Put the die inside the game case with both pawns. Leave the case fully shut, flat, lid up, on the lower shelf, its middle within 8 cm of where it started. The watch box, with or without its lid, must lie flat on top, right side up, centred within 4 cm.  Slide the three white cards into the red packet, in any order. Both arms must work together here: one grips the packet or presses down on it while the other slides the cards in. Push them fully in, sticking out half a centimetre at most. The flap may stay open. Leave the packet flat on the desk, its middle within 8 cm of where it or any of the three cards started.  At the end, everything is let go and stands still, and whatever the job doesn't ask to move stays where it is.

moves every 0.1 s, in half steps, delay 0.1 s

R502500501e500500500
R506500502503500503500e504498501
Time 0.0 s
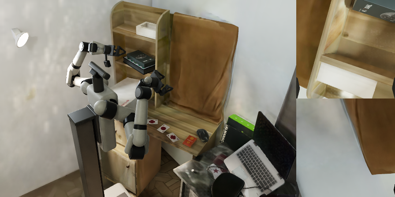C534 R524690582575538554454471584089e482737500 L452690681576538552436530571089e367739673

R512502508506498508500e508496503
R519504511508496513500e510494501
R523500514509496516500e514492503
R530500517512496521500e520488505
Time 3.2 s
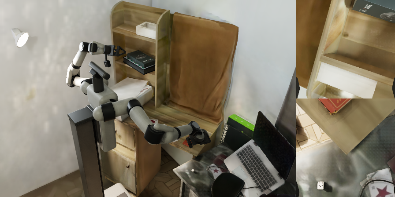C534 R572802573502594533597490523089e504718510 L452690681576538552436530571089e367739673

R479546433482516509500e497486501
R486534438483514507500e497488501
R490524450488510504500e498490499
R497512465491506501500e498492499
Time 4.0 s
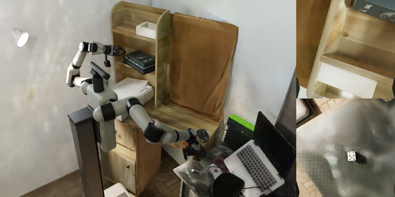C534 R565814558497598519599501510089e503716510 L452690681576538552436530571089e367739673

R505496498
R505496498
R503496497
R503498497
R503498497
R503498497
R503498497
R503498497
R503498497
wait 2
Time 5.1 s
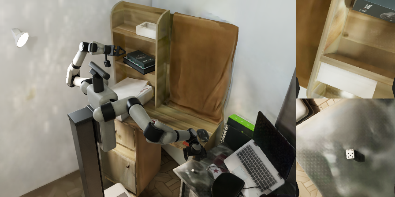C534 R566814558497598519600501510089e503715510 L452690681576538552436530571089e367739673

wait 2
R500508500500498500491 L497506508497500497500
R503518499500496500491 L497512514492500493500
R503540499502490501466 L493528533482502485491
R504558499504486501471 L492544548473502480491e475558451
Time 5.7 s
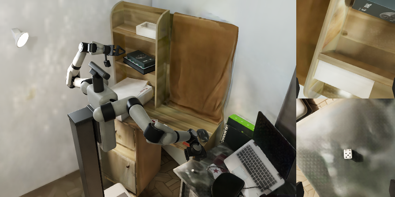C534 R567815557498598518599500513073e503718510 L452691683578537551437535570087e367742671

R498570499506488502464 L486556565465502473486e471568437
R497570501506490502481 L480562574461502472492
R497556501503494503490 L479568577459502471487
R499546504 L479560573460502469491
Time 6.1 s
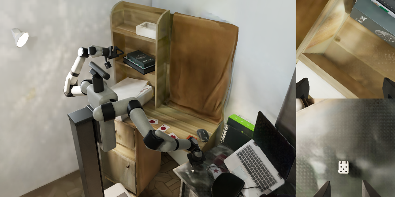C534 R568827557495598521598500521029e503729511 L450701695585533541448560560068e364755662

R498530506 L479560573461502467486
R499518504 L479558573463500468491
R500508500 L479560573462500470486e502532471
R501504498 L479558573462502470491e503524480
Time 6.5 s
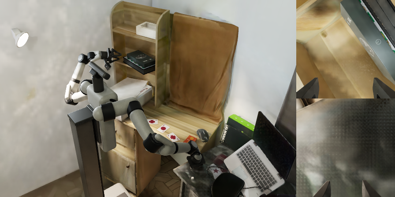C534 R568833558494598521598501522029e503735512 L446713710592523531465584541049e365765654

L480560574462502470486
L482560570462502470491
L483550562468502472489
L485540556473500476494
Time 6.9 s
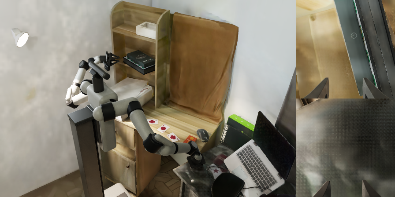C534 R568833558495598521598501522029e503735512 L443726725596511525485598516031e367769652

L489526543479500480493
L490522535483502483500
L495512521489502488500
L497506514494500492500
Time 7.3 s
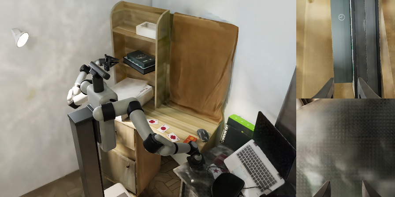C534 R568833557495598521598501522029e503735512 L441733734597503524497600500022e369770653

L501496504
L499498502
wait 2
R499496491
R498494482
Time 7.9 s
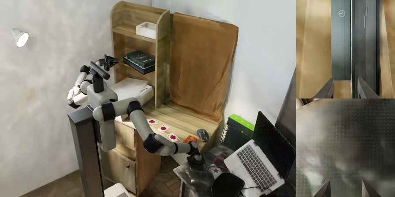C534 R568833557494598521598501522029e503734512 L441733734597501523499600499022e369771654

R494486458
R491480440
R492476427
R488478426
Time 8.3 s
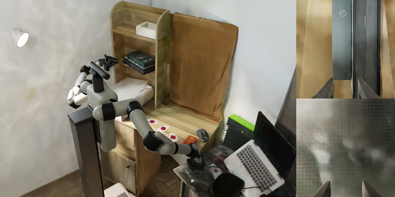C534 R567830550495597522598500522029e502728510 L440733734597500523500600499022e369771654

R487490434
R490498439
R494516464
R494530481
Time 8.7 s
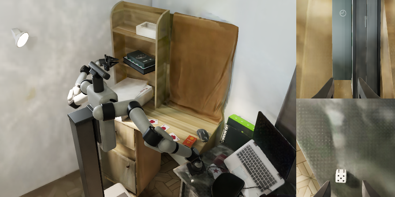C534 R565828538495598521598500522029e502721509 L440733734597500523500600499022e369771654

R493530495
R494520504
R504506501
R504500499
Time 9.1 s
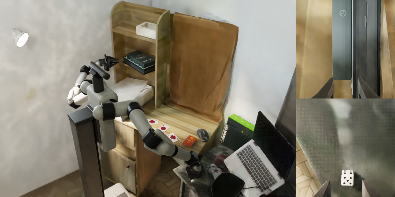C534 R564833537494598521598501521029e502725509 L440733734597500523500600499022e369771654

hold
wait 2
R498506499 L510502501
R498512499500502500500 L518504502
R499518497500504500500 L533506503500496500500
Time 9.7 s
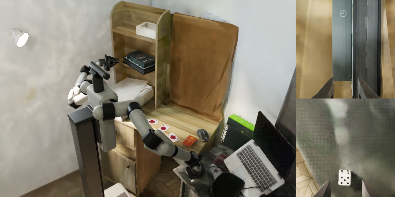C534 R564834537495598521598500521029e501726509 L441734735597500523501600499022e370771654

R499520497 L542504502500494500500
R499518496498504499500 L547506499500494500495
R501514496 L544506501500494500495
R503510497 L544506501502496501500
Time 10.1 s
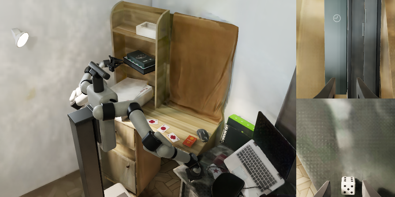C534 R564837537495598522598501520029e501729509 L450736735596500527500600498018e373773654

R503508497 L542504502502496501500
R501506496 L536500506
R501508498 L530500506501496498500
R503504497500502500495 L522498510
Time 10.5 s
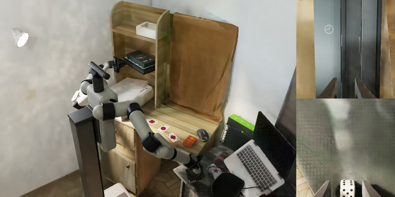C534 R564839537495598522598500520029e501730509 L457737736596500529500600499017e377775655

R501502498500502500495 L518498509
R501500496500502500494 L512494508
R501500498500502500494 L506496508
R501498498500502500494 L504500508
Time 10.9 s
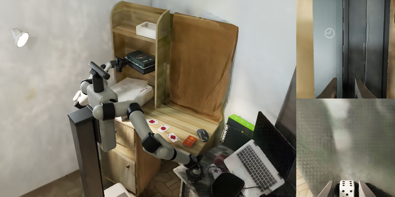C534 R564839537495598522598500519021e501731509 L461737737596499529502600499017e379775656

R501498498500500500494 L506502508
R501500498500500500494 L506500508499500502495
R501500498500502500494 L506500508499500502495
R501500496500502500495 L505500504501500503495
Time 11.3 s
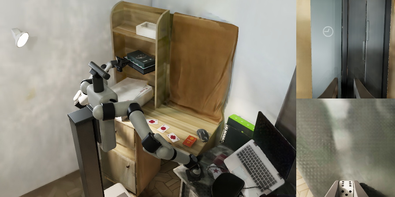C534 R564839537495598522598500519012e501731509 L462737738596499529502600498013e379775657

R501500496498502499495 L501498504502498501495
R501500496498502499495 L498498506502498501495
R501500498500500500495 L498498506499498502495
R501500498500500500507 L498500506
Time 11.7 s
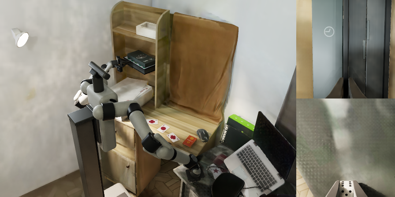C534 R564839537495598522598500519011e501731509 L462737738596498529502600499005e379774657

L498500506
L498502506
L498500506499498502507
L498500506
L498500506
L498500506
L498500506
L498500506
L498500506
L498500506
R500494500 L498500506
R500488500 L498500506
R498476499 L498500506
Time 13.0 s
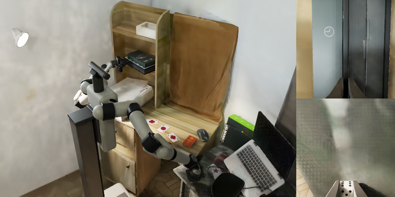C534 R564839536496598521598500519011e501730509 L462737738596498529502600499005e379774657

R499466502 L498500506
R500442500 L498500506
R504418501 L498500506
R509394516503498497500 L498500506
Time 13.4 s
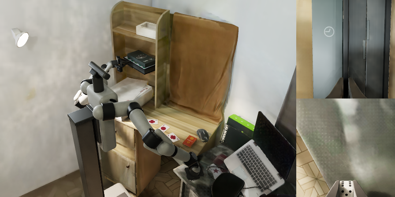C534 R562832536493597521598503518011e501722509 L462737738596498529502600499005e379774657

R505388527506498496500 L498500506
R488402557513500498500 L498500506
R478416581518500502500 L498502506
R467430607527498503500 L498502506
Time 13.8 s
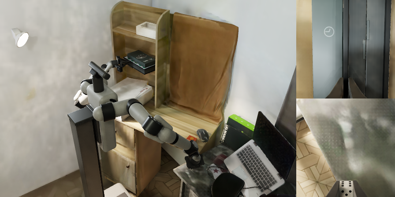C534 R561813544494596528598501518011e501705510 L462737738596499529502600499005e379774657

R461436618528498504500 L498500506
R458438621530500504500 L498500506
R459436623530500504500 L498500506
R460438621530500504500 L498502506
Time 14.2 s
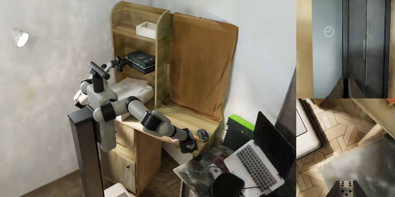C534 R552801568490588547598501519011e499698511 L462737738596499529502600499005e379774657

R459440623530500504500 L498502506
R456442625530500504500 L498500506
R454442626532500507500 L498500506
R456440626532500507500 L498502506
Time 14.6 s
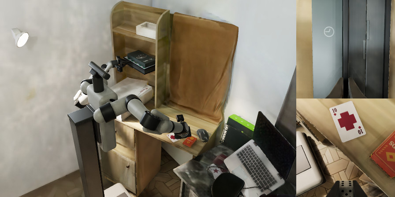C534 R544789592487576564598501519011e499699510 L462737738596499529502600499005e379774657

R456438626532500505500 L498502506
R454434630533498503500 L499496504497498503500
R455436628532498505500 L497492503495498507500
R452436630532500505500 L497492503495498509500
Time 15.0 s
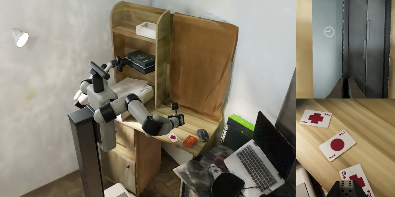C534 R535779616484560579598501518011e502707511 L462736738596500529501600498005e379774658

R451434629532500505500 L495488502495498509500
R445432627532500505500 L493486502494498511500
R446430625530500504500 L494484500494498511500
R438432622528502504500e526572564 L494484500494498511500
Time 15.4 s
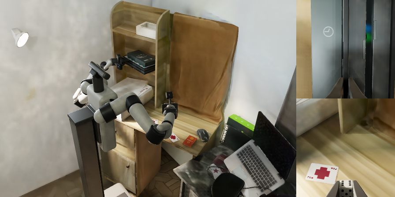C534 R526768640484542589599502517011e507725516 L462735739595507529494600493005e377772659

R432432620527504503500e525564574 L497482497492500510500
R432430614523506500500 L498480495494500511500
R431428612524508498500 L498480495494500511500
R414438606519508500500 L499480496495500509500
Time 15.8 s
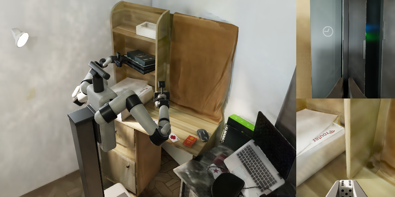C534 R514756663488526596599501512011e510740531 L461732739594516529487598487005e376770661

R413438603516512502500 L502478494495500509500
R414436593515514499500 L502478494495502509500
R417438585513512498500 L501478496497502509500
R428448572511510500500 L501480496497502508500
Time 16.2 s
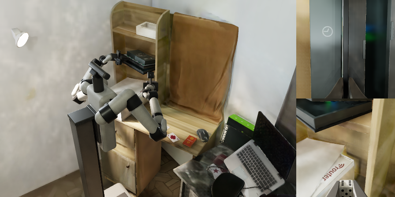C534 R498746682498517599600501502011e509753552 L461730739593524528481596482005e375767663

R436454562511510500500 L501480496
R447464547507508498500e418592590 L501484496
R453476537506504506500 L501488496
R469478523506502502500 L501488496
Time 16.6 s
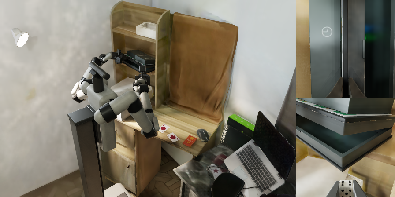C534 R488739693506512599600500494011e498765571 L461729738592527527477595481005e375766664

R476486515e462526531 L501488498
R487496506e473520516 L501488498
R489496502 L501490496
R494494500 L499490496
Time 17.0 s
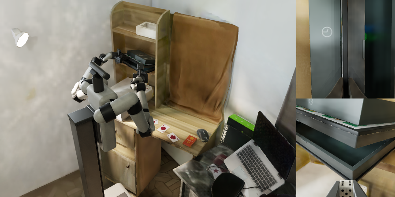C534 R485737696507510599600501493011e493769576 L461729738592527527477595481005e375765665

R494494500 L499490497
R494496500 L499492497
R494496500 L499492497
R496496501 L499492497
R496496501 L499492497
R494496500 L501492498
R496496499 L501494498
R496496499 L501496498
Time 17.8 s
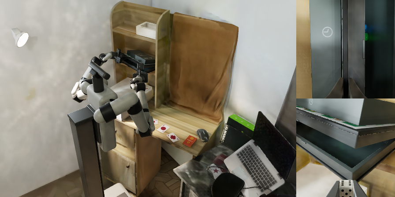C534 R485737696507510599600501493011e492769577 L461728738592527527478596481005e375765665

R496496501 L501496498
R496496501 L501496498
R496496501 L501496498
R496498499
R496498499
R496498499
R496498499
R496498499
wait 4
R503500510
R508502520
R515504531e476510526
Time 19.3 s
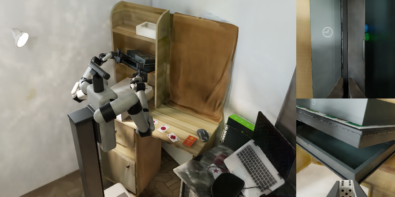C534 R484737697506510599600501494011e492769578 L461728738592527527478596481005e375765665

R517500536e470512532
R515500535
R512508532
R513502530e473506529
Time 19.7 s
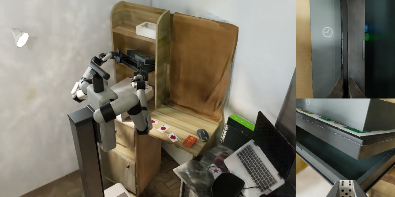C534 R486738703506511599600500494011e488770583 L461728738592527527478596481005e375765665

R510496531e468508531
R505500527
R508506524
R509502518
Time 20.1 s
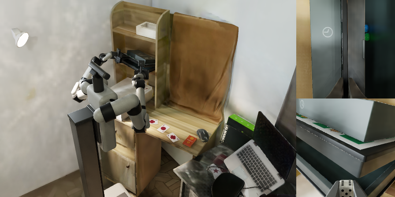C534 R487738709506510599600500494011e484771587 L461728738592527527478596481005e375765665

R507498515e477506517
R506502508e477508511
R505502504
R506504502
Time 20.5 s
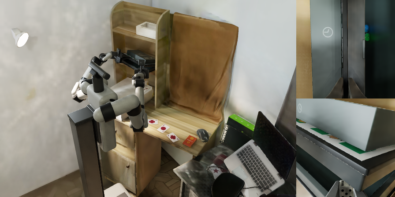C534 R487737711506509599600500494011e482771590 L461728738592527527478596481005e375765665

R506504500
R506504502
R506504502
R506504502
R506502500
R506504500
R506502500
R506502502
R504502501
R504502501
R504502499
R504500499
R504500499
R504500499
R504502501
R504502501
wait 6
R501500498500500500514
R500500500500500500509
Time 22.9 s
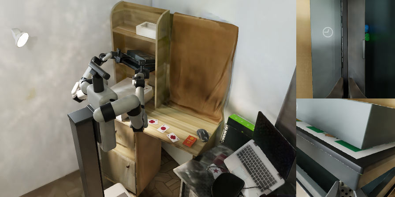C534 R488738711507510599600500493013e481771590 L461728738592527527478596481005e375765665

R500500500500500500505
hold
hold
hold
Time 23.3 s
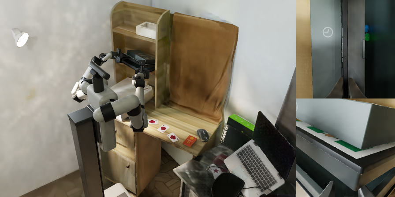C534 R488738711507510599600500493021e481771589 L461728738592527527478596481005e375765665

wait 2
R501498492
R499498485
R499496474
R499500468e483520481
R497502465e479522480
R495502466
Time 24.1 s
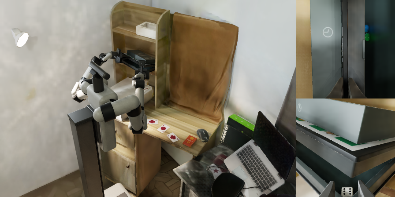C534 R488737706507509599600501493021e480773587 L461728738592527527478596481005e375765665

R494500468
R494502468
R493504476
R495504483
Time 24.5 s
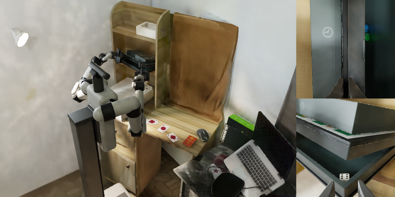C534 R488736700507509599600501493021e479776584 L461728738592527527478596481005e375765665

R494502492e487508495
R493502495e487506500
R492500499
R494496500
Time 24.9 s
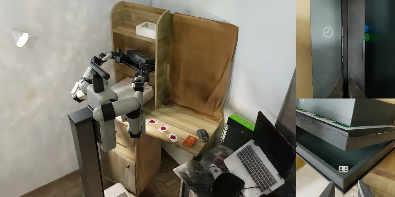C534 R488737699507510599600501493021e478777582 L461728738592527527478596481005e375765665

R494496500
R494496498
R494496500
R494496500
R494496498
R494496500
R494496500
R494496498
R494496498
R494496500
R494496500
R494496498
R494496498
R494496500
R494496500
R494498498
R494498498
R496498501
R494498500
R494498498
R494496498
R494496487 L500506500501500496500
R493496476 L500510500505500493500
R508508454496496499500 L498516499510500489500
R523524436488492498500 L497524501511500487500
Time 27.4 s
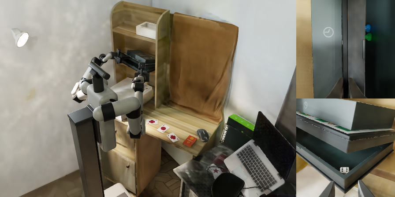C534 R488736696506509599600501493021e479778580 L461728738593523528481597484005e375766664

R551542414480488497495 L497530501509498486500
R563552405475484498495 L497530503507498486500
R572558398472482496494 L496530505507498486500
R568556397472482496494 L496530505508500488500
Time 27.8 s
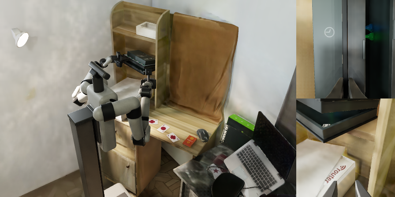C534 R499744679497523597600501502016e486778565 L462731738595510529492599493005e376770660

R572554396470484494494 L496528505505498491500
R581554397469486491495 L497526508505498493500
R581558401468488493500 L497524508502498494500
R578560404467490497500 L498522506501498496500
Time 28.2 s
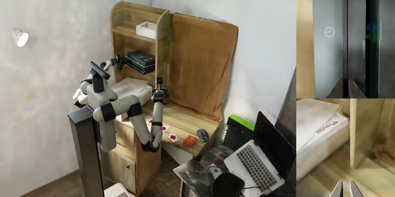C534 R515755658488542590599501513005e500765541 L462734738596501529499600499005e378773658

R586564407465494498496e530406413 L498518506501498498516
R587562408465496498500e528398425 L498514506498498499516
R594558406465498496500 L493512502497498501510
R598554409466500494500 L492512499
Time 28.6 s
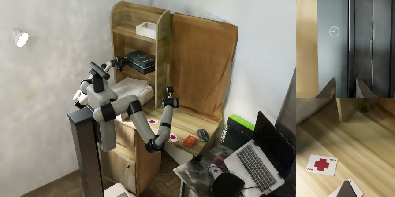C534 R531768640483561577598505517000e506749526 L462735738596498530502600500019e378774657

R599558412464502494500 L487512495
R598554414465502496507 L484512492
R596552415465500496500 L479510482
R600550414466500494500 L476510472
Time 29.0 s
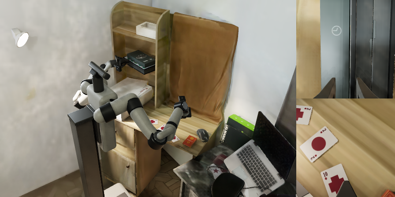C534 R551781622485578560599508515000e508738522 L460735736595498530503600500019e378775655

R590542424470500496500 L476510471
R584538430472502496500 L478512473
R567532447478500496500 L483512483
R558528457482498498500 L487512489
